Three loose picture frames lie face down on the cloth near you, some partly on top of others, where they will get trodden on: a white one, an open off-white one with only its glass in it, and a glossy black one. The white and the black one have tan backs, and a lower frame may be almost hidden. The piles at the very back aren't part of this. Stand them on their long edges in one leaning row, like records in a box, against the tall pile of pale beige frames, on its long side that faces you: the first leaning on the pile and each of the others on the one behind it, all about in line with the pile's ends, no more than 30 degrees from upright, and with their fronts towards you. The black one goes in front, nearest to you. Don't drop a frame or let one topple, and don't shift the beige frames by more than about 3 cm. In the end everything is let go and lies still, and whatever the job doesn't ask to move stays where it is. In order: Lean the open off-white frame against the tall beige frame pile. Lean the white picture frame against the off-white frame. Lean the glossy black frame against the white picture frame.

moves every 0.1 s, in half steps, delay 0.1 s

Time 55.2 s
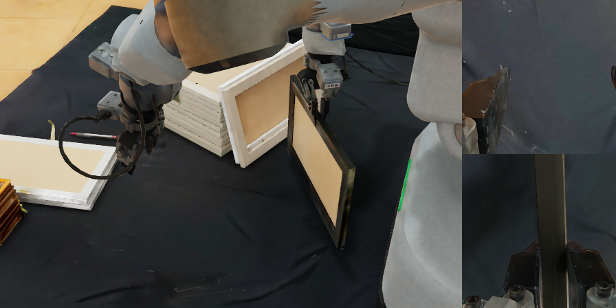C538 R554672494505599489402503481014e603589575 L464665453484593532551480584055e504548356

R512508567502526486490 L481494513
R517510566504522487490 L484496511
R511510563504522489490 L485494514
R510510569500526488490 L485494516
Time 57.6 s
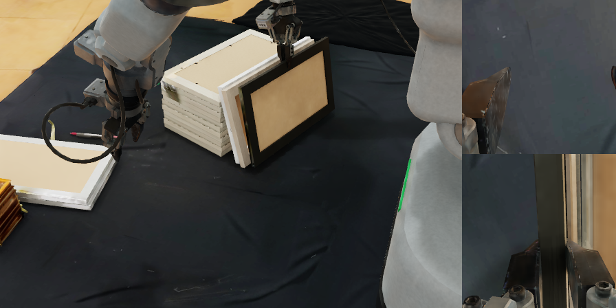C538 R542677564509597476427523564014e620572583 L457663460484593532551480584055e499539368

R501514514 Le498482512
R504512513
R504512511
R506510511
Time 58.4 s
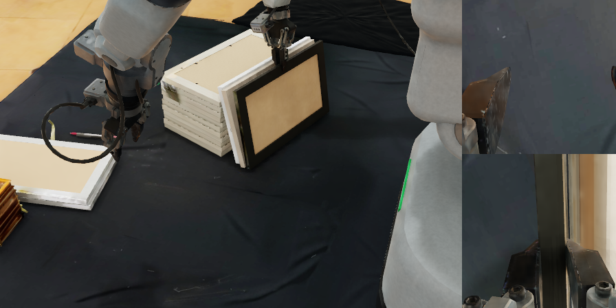C538 R539680567509597476427523564014e616571583 L457663460484593532551480584055e499537370

R511504504
R511502504
R511502504
R511502504
R511502504
R512502502
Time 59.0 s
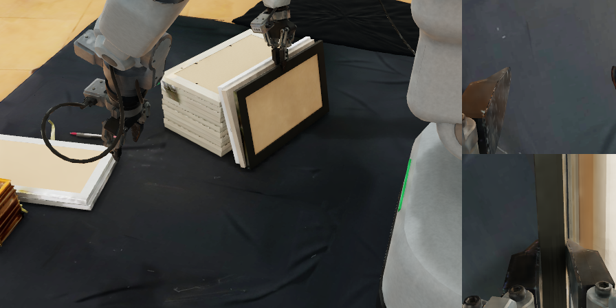C538 R540680567510597476427523564014e615571583 L457663460484593532551480584055e499536371

R510502502
R506502503
R506502501
R506502501
R506502501
R506502501
R506502501
R506502501
R506500501
R504500501
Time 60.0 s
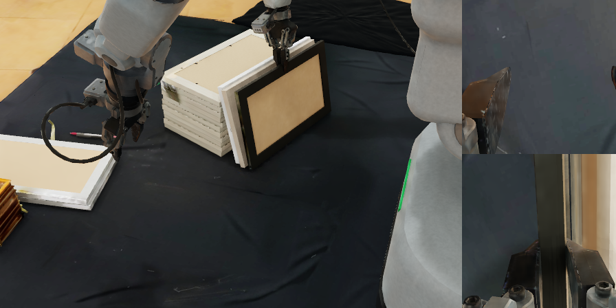C538 R540681567510597476427524564014e615571583 L457663460484593532551480584055e499536371

hold
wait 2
R502502498500500500514
R504502499500500500510
R500490500500500500508
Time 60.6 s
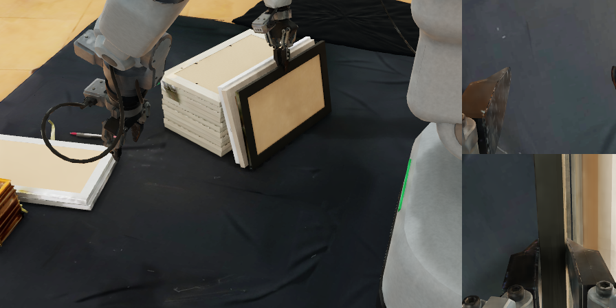C538 R541681567510597476427524564015e616571583 L457663460484593532551480584055e499536371

R497482504
R492474509
R490470512
R497442504e509464508
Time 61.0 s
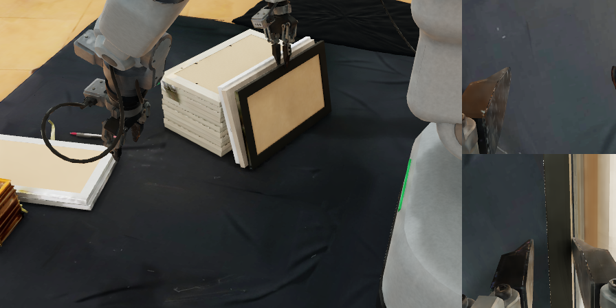C538 R540677567511596475427525564023e617569583 L457663460484593532551480584055e499536371

R507416495e523452510
R529418475
R546436455
R535468466
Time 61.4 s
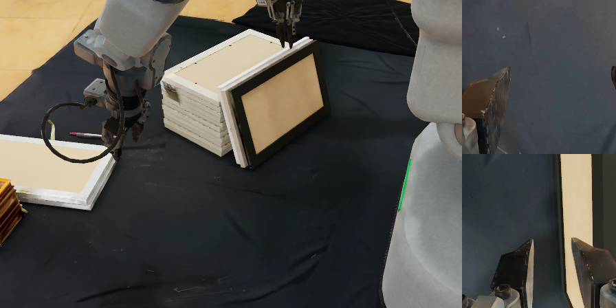C538 R544662565510597476428524565023e621562585 L457663460484593532551480584055e499536371

R509488485
hold
hold
hold
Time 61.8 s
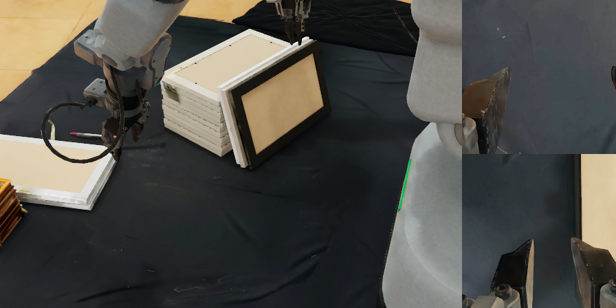C538 R547659562511596476427524564023e626560585 L457663460484593532551480584055e499536371

hold
hold
hold
hold
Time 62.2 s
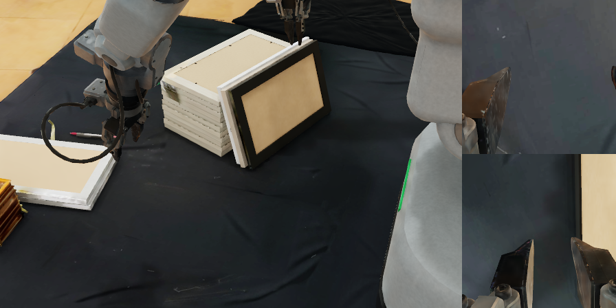C538 R547659562511596476427524564023e626560585 L457663460484593532551480584055e499536371

hold
hold
hold
hold
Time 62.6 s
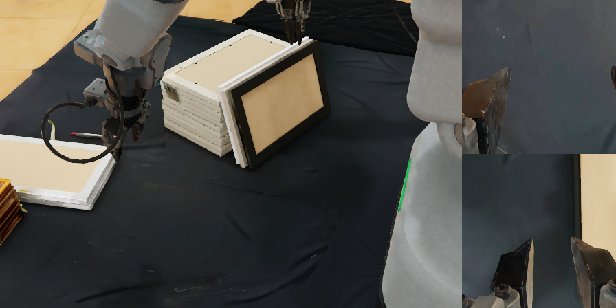C538 R547659562511596476427524564023e626560585 L457663460484593532551480584055e499536371

hold
hold
hold
hold
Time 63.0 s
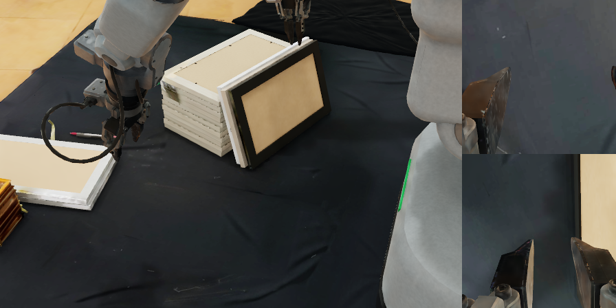C538 R547659562511596476427524564023e626560585 L457663460484593532551480584055e499536371

done
